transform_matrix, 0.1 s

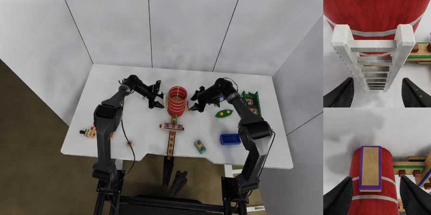R 385 -85 106, 4 50 -87, -100 7 -1, 54. L 405 77 75, -6 -72 -69, -100 9 0, 54. Camera -149 49 993, 49 3 -87, 7 -100 1
right matrix: -0.054 -0.998 0.039 0.385 -0.864 0.067 0.499 -0.085 -0.500 -0.007 -0.866 0.106; gripper: 0.054
left matrix: -0.061 -0.996 -0.059 0.405 -0.684 0.085 -0.724 0.077 0.727 -0.004 -0.687 0.075; gripper: 0.054

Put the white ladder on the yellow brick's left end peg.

right matrix: -0.064 -0.998 0.024 0.327 -0.861 0.068 0.505 -0.071 -0.505 0.012 -0.863 0.111; gripper: 0.056
left matrix: -0.063 -0.996 -0.061 0.404 -0.684 0.088 -0.724 0.078 0.727 -0.003 -0.687 0.079; gripper: 0.055
